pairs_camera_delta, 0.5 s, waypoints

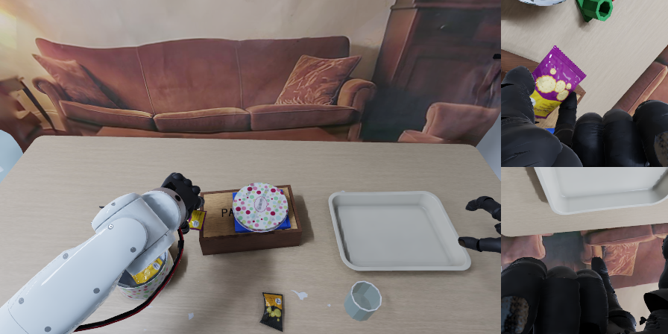R 435 125 560, -62 10 78, -51 70 -50, 66, tips -14 -109 197, -8 -190 202, -6 -136 119, 4 -134 105, 26 -135 103. L -151 115 663, 2 70 72, 16 -71 69, 46, tips 6 124 196, 13 183 194, -1 143 106, 14 142 90, 39 133 86. Camera 686, -1 -69 -73

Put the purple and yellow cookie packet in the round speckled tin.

R: position x=+0 y=+0 z=+0 grip=+1 thumb thumb_x=+0 thumb_y=+0 thumb_z=+0 index index_x=+0 index_y=+1 index_z=+0 | L: position x=-116 y=+68 z=-28 rotation rx=-8.8 ry=-2.6 rz=-0.7 grip=-46 thumb thumb_x=+0 thumb_y=+0 thumb_z=+0 index index_x=+0 index_y=+0 index_z=+0
